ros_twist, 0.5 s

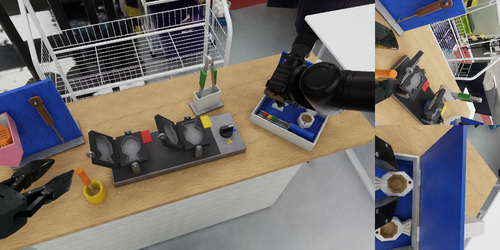R 598 -364 155, 33 -41 -85, -77 -63 1, 41. L 488 249 281, 63 -58 -52, -69 -73 -2, 45. Camera 155 77 835, 53 -17 -83, -30 -95 0

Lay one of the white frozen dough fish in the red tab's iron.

right_twist: {linear: {x: -0.005, y: 0.177, z: 0.069}, angular: {x: 0.00, y: 0.01, z: 0.19}}
right_gripper: {position: 0.000}
left_twist: {linear: {x: 0.148, y: 0.029, z: 0.051}, angular: {x: 0.04, y: 0.11, z: 0.98}}
left_gripper: {position: 0.040}
